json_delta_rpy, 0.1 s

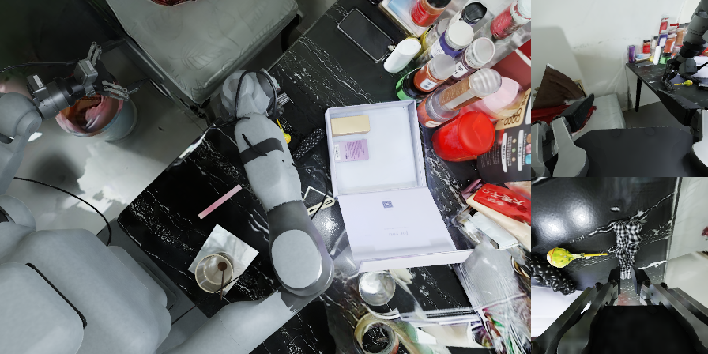R 601 70 20, 36 -1 -93, 30 95 10, 21. L 417 349 150, 94 -22 -28, -23 -97 -1, 100. Camera 355 -130 1197, 7 7 -100, 70 -71 0

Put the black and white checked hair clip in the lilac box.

{"right": {"position": {"x": 0.0, "y": -0.6, "z": 7.4}, "grip": 0.05}}
